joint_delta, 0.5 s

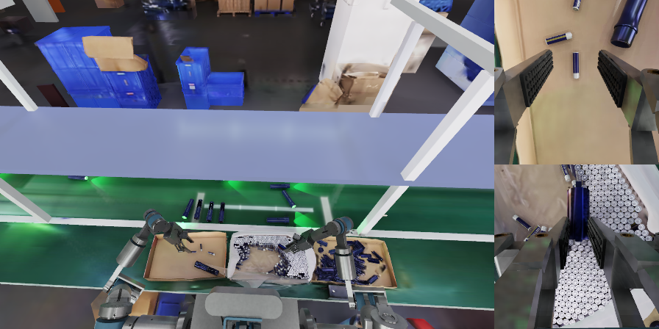R joints 132 -73 -100 -91 50 114 -35, 427 -192 110, 11 42 -90, 87 -47 -12, 20. L joints -111 -63 115 -112 -51 105 50, 426 332 87, 1 -30 -95, -100 1 -2, 48. Camera -58 -16 1302, 67 4 -74, 4 -100 -1

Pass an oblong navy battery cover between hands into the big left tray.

R574404390530495496413480 L503500500501501499500501
